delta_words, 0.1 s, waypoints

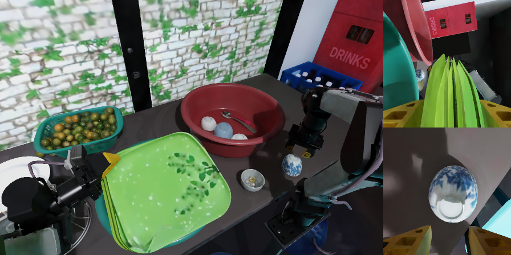R 379 551 484, 4 100 8, 83 1 -56, 32. L -187 413 319, 75 -6 66, 7 -99 -16, 47. Camera 651, 0 67 74, 100 0 0

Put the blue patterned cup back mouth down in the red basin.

R right 1 up 1 near 1 tipaway 0 open 24 L left 1 tipaway 0 close 44
